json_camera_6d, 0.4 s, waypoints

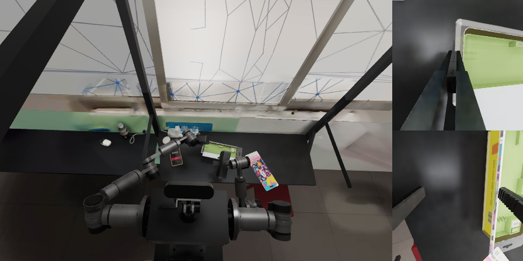R 141 227 1361, -15 17 97, 23 -95 20, 87. L 43 99 1468, 32 28 90, 94 -1 -34, 0. Camera 1361, 3 -52 -85
{"right": {"position": [0.141, 0.227, 1.361], "rotation": [-0.962, -0.253, -0.105, 0.229, -0.953, 0.199], "gripper": 0.087}, "left": {"position": [0.043, 0.099, 1.468], "rotation": [0.088, -0.959, 0.269, 0.942, -0.008, -0.336], "gripper": 0.000}}

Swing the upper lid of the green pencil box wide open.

{"right": {"position": [0.139, 0.239, 1.358], "rotation": [-0.955, -0.283, -0.094, 0.235, -0.910, 0.342], "gripper": 0.070}, "left": {"position": [0.040, 0.099, 1.470], "rotation": [0.088, -0.955, 0.283, 0.942, -0.013, -0.335], "gripper": 0.000}}
